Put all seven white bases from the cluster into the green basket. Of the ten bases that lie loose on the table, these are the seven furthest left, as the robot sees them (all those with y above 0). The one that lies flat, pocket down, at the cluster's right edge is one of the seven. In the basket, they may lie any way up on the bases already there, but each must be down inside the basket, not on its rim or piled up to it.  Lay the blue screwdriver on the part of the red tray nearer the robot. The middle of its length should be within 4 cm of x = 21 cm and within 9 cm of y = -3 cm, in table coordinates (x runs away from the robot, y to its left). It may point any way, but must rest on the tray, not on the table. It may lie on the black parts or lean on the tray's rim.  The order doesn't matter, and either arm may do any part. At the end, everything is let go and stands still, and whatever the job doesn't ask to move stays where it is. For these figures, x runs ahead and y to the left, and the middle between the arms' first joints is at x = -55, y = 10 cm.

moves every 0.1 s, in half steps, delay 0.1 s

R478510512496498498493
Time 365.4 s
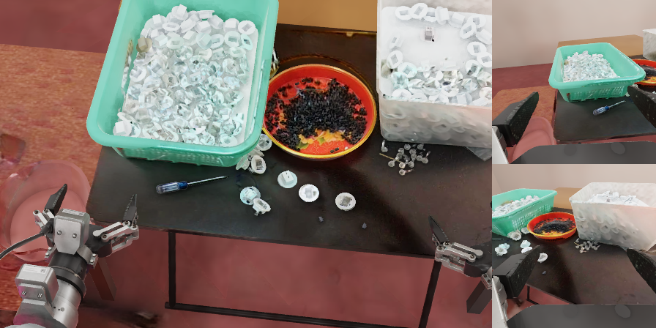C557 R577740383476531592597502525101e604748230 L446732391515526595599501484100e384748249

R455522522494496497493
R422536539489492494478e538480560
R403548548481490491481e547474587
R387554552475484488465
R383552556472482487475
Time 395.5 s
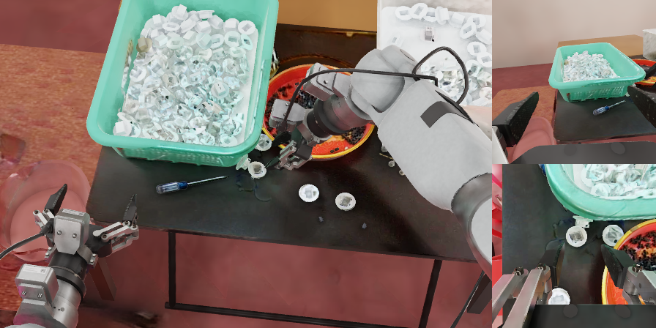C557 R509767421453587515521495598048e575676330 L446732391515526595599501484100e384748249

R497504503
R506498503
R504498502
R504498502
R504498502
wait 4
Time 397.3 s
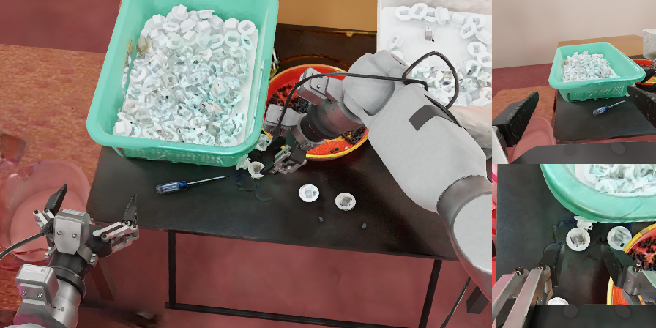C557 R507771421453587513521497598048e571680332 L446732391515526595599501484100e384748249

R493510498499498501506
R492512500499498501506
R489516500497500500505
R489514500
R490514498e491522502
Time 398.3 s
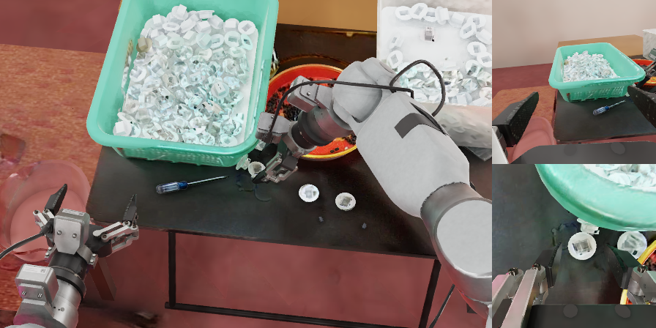C557 R503777421453588511520498598054e568685333 L446732391515526595599501484100e384748249

R497502500499500501460
R497502500499500501460
R496502498500498500469
R496502498500498500469
R496502498500500500469
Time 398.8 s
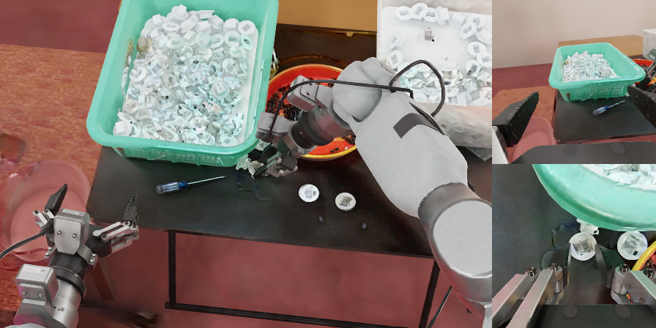C557 R503777421453587511520499598032e567686333 L446732391515526595599501484100e384748249

hold
hold
hold
hold
R517480495
R537460490
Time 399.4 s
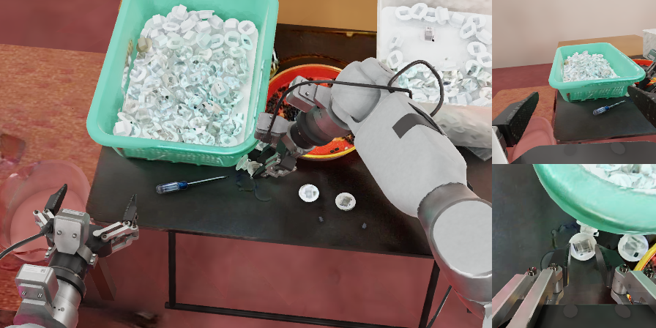C557 R504776420453587510520499598032e571684332 L446732391515526595599501484100e384748249

R553418495500510506490
R553392492498518510490
R517372504501528516490
R478366512501532518490e564460466
R427392521501534521490e526486484
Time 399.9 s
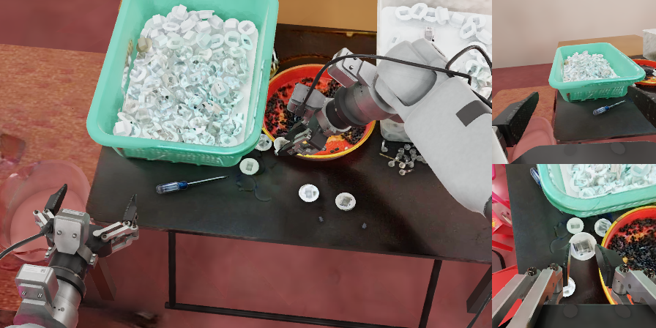C557 R512751421448583520540503592032e584675327 L446732391515526595599501484100e384748249

R396418538502538523490
R378464539498538521490
R372492541498540521490
R374524543496540522490
R374540540498538524490e435558527
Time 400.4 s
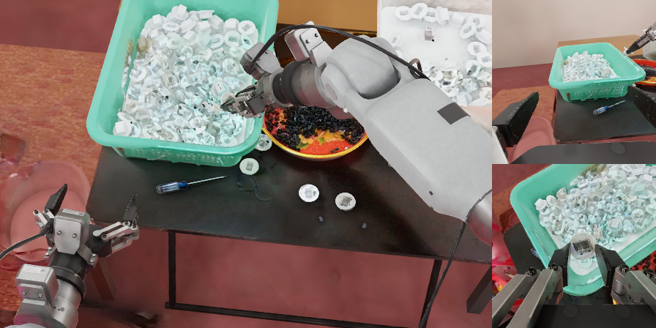C557 R485742434445573541570513570032e580681328 L446732391515526595599501484100e384748249

R391562541498536521490e428556525
R411580539498532515490
R438584533497524511490
R456578526498518510490
R479556525500512506490
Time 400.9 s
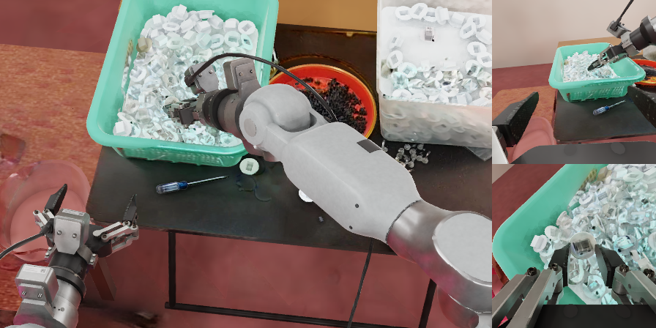C557 R463758443447566554583524551032e565694333 L446732391515526595599501484100e384748249

R488548516499506501490
R495522510500502500519
R500508506500502500519
R500500503501500501517
R500498503501500501506
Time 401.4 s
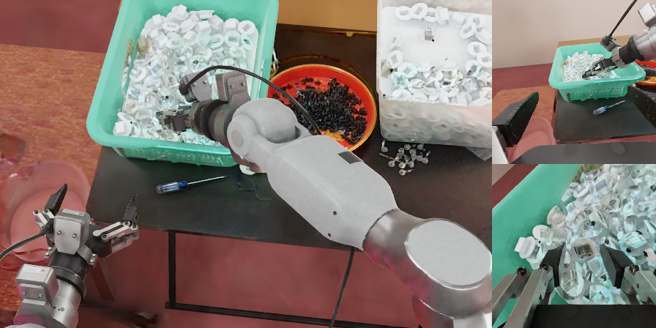C557 R462764445448566555584525548049e560699333 L446732391515526595599501484100e384748249

hold
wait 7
R512478492
R521454484501498499500
R540422469505490493500
R549406455507484490500
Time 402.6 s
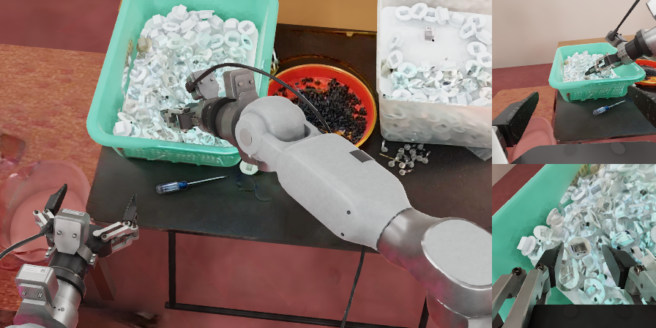C557 R467757442448566554583524551050e569694331 L446732391515526595599501484100e384748249

R576418447512478486500
R591438436512472484500
R604468429512468481500e603432452
R605480431515468481500e594436446
R606512432514468479500
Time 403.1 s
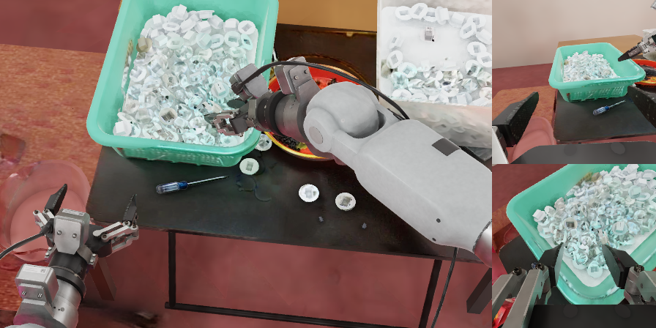C557 R491744427445568549570505571050e591682323 L446732391515526595599501484100e384748249

R602536434512470481500
R566574456511474482500
R532600476509476486500
R496598493505482490500
R488586511503490492500
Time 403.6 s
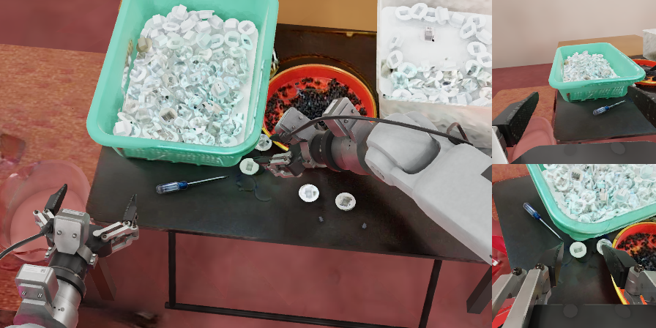C557 R506762418444571544553489584050e600680317 L446732391515526595599501484100e384748249

R475552517503492494500
R479538516
R491518514e487520509
R497506506e497514503
hold
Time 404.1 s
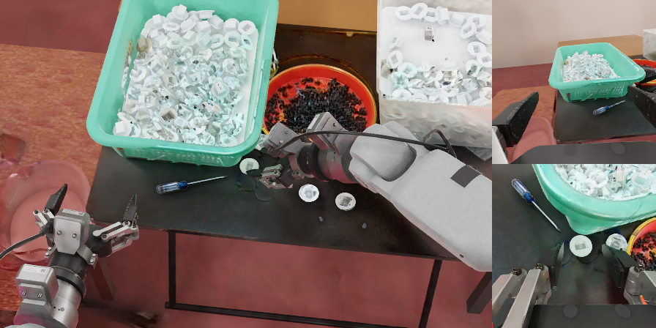C557 R502770421444572542549487586050e595685321 L446732391515526595599501484100e384748249

R500496503
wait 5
R497506500499500501500
R497512500494502503500
R496516501491502505500
R497514503491502505500
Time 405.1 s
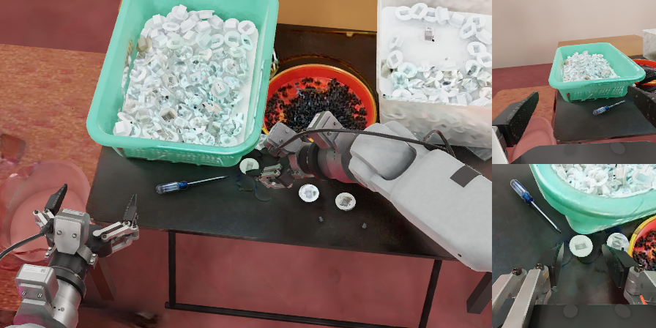C557 R501771421443572540550491586050e594687322 L446732391515526595599501484100e384748249

R498514504494504505500
R498514504494504505500
R497516503493502504500
R494514505496502504500
R493512507
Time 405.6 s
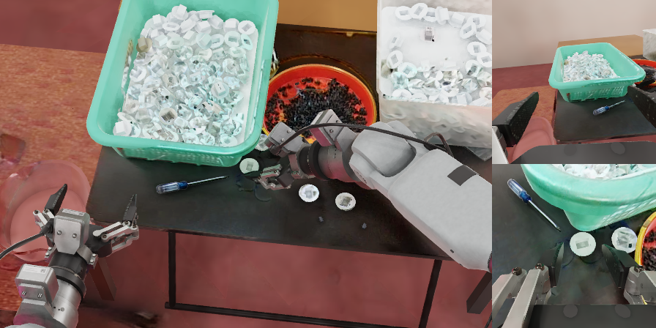C557 R501775422442572538552498585050e592689323 L446732391515526595599501484100e384748249

R490512504
R490510507499500501500
R491506505
R496502504499500501460
R499500501500500500460
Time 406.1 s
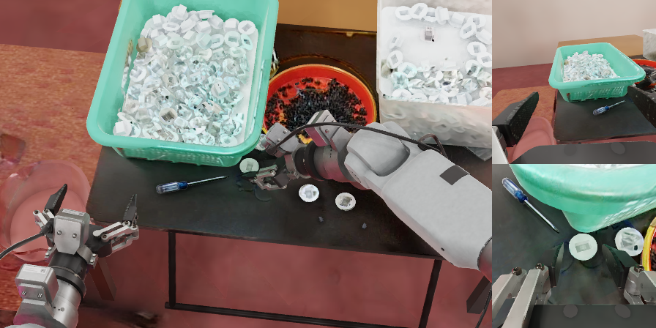C557 R499777423441572537552499585041e590691324 L446732391515526595599501484100e384748249

R499500501500500500460
R499500499500500500469
R499500499500500500469
R499500499500500500469
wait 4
R520484490
R538468479
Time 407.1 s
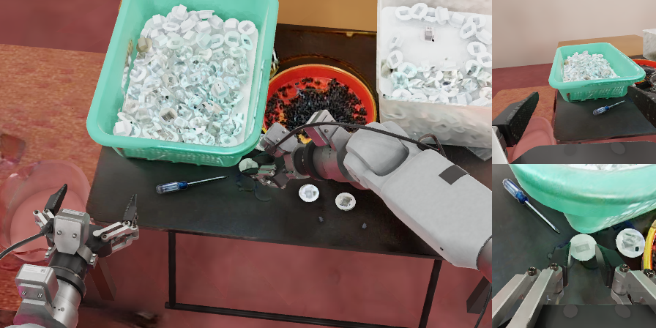C557 R500776422441572537552499585032e593689322 L446732391515526595599501484100e384748249

R558440469500504500490
R563420459500506500490
R541392471500510500490
R515374484500512500490
R457384515501512499490
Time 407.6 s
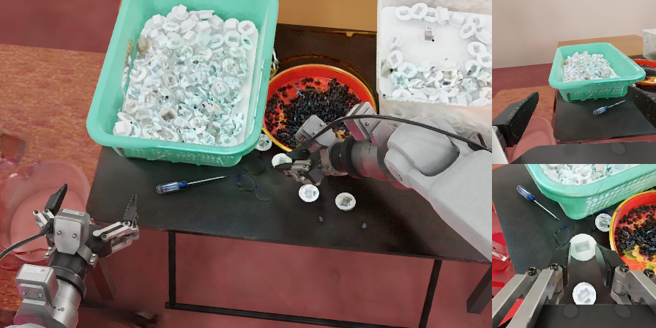C557 R513756415445573540559500580032e602681316 L446732391515526595599501484100e384748249

R424410545501516499490
R391454559500514500490
R395480572500516497490
R396510573497518497490
R396522573499518499490
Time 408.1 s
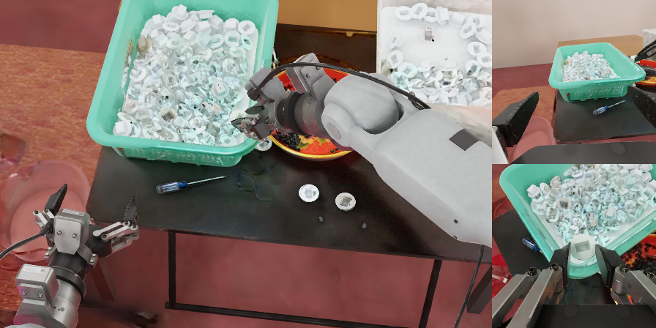C557 R489745430453574548571499571032e586678325 L446732391515526595599501484100e384748249

R412548567499516499490e380516547
R425566560499514499490e384522536
R460574551500512497490
R476572539500510500490
R492560527500506500490
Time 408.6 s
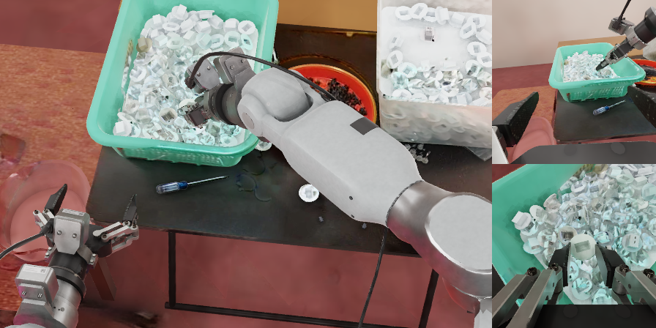C557 R472759443459575552578499563032e563683334 L446732391515526595599501484100e384748249

R492546515
R498524510500502500519
R500510503500502500519
R499500501500500500517e496492501
R497500500500498500506e496492501
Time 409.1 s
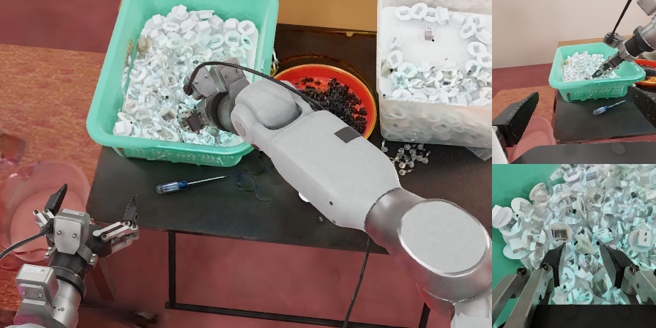C557 R471765444460575552579500562049e558688335 L446732391515526595599501484100e384748249

hold
hold
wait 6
R506476492
R514452482501500499500
R531422466510500488493
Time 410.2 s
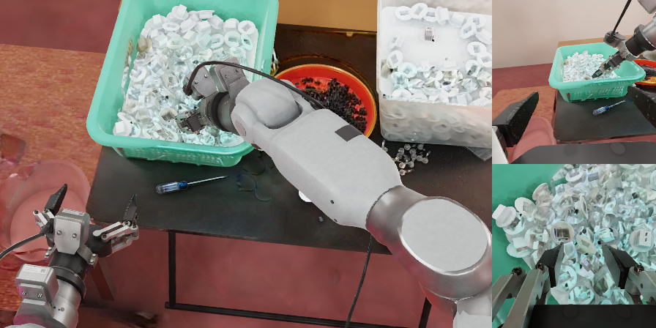C557 R473761444460575552578498562050e562683333 L446732391515526595599501484100e384748249

R542410448518498478493
R546424423522492471485
R555444409524492467488e577414462
R562474402524492464484e563418462
R563486406527492462489
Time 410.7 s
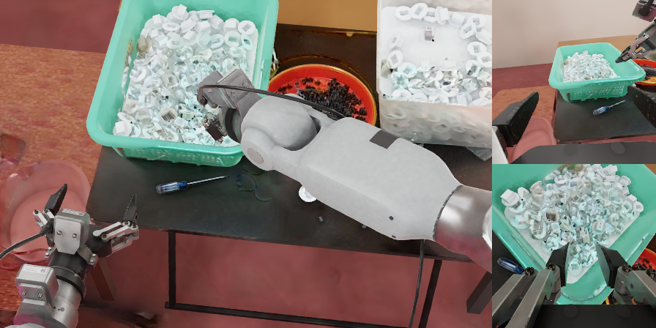C557 R488744429478571568573466559032e579668328 L446732391515526595599501484100e384748249

R565510411527492462487
R559526411526492463492
R551560426524492464494e494480497
R539586439524492464500e465498516
R528606480523494463500
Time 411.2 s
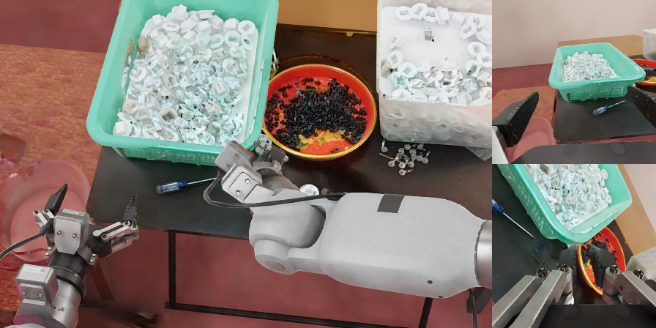C557 R504752413496554584553430548018e582663325 L446732391515526595599501484100e384748249

R512616510520496465500
R507590540517498474500
R506566554514500482500
R509532557509502489500
R507522543505502493500
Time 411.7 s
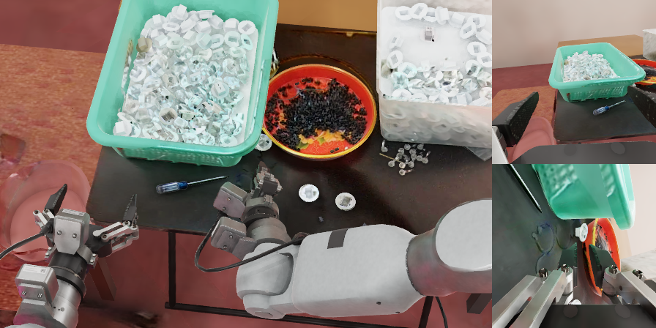C557 R505772421503543590536415539018e569673332 L446732391515526595599501484100e384748249

R506508524
R504506507
R501504499
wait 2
R501504504
R501508510
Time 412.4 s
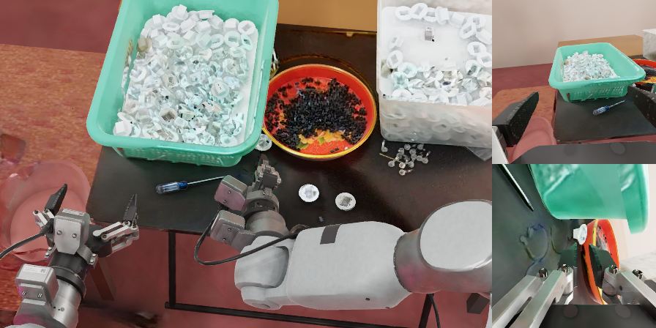C557 R506772424504542591535414538018e566675333 L446732391515526595599501484100e384748249

R499508514
R501510513
R501508513
R501510513
R500506508
